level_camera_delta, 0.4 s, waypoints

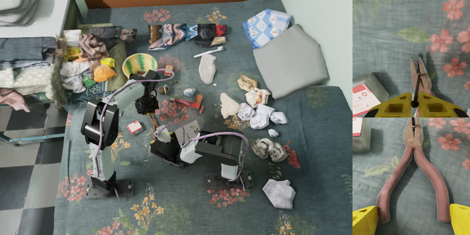R -75 967 379, -35 61 71, 89 -2 45, 70. L -135 911 493, 1 100 2, 99 -1 17, 6. Camera 981, 0 89 46, 100 1 0

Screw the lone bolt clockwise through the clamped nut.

R499501500499499500499 L508505497499618503494
